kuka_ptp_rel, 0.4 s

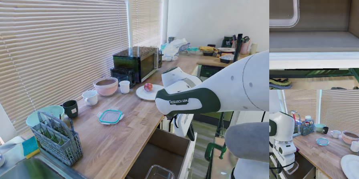R joints -63 -49 52 -163 25 106 8, 221 -81 291, -36 -1 -93, -4 -100 2, 0. Camera 193 469 813, 44 -77 -46, -88 -47 -5

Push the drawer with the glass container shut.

PTP_REL {A1 -0.85, A2 1.35, A3 1.01, A4 -4.08, A5 -1.70, A6 2.28, A7 -0.72}
